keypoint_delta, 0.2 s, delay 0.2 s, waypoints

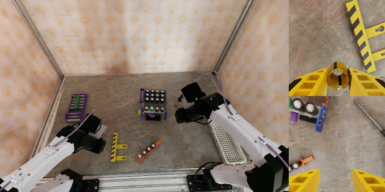R 202 645 384, -11 94 33, 97 3 23, 43. L -211 747 281, 13 97 23, 94 -4 -34, 27. Camera 833, 1 78 62, 100 -2 0

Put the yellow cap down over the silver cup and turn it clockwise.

R504490482449472508450489531 L519469521527487481579496460
